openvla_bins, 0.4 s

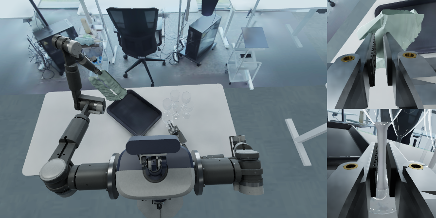R 46 107 1344, -43 -76 48, 88 -47 5, 8. L -390 -223 1046, 13 16 98, 72 66 -21, 8. Camera 1313, 0 -48 -88

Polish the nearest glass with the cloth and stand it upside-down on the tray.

83 109 93 166 164 110 0 128 128 128 128 128 128 0
